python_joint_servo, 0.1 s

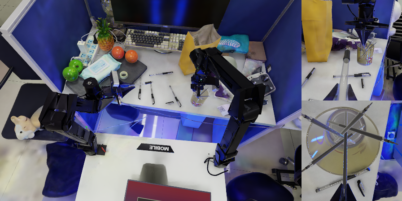R joints 22 105 90 -73 0 114, 325 -172 118, -1 0 -100, -100 3 1, 2. L joints -2 83 18 65 69 1, 276 135 177, 33 -94 0, -94 -33 2, 8. Camera -176 14 894, 47 3 -88, 9 -100 1
right.servo_j([0.392, 1.836, 1.567, -1.272, 0.002, 1.982])
right.gripper.move(0.002)
left.servo_j([-0.034, 1.448, 0.313, 1.135, 1.197, 0.020])
left.gripper.move(0.008)

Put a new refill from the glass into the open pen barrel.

right.servo_j([0.454, 1.871, 1.745, -1.420, 0.005, 2.046])
right.gripper.move(0.000)
left.gripper.move(0.000)
